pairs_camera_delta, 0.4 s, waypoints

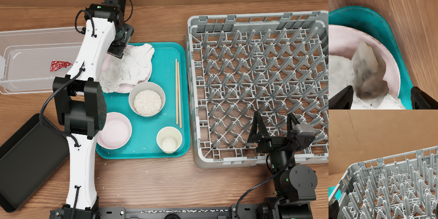R 287 21 740, -3 -92 38, 97 6 23, 93. L -146 -213 951, -2 7 100, 40 -91 7, 57. Camera 914, -1 -33 -95

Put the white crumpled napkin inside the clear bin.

R: position x=+0 y=+0 z=+0 | L: position x=-6 y=+11 z=+15 rotation rx=-2.1 ry=-0.5 rz=-1.5 grip=-22
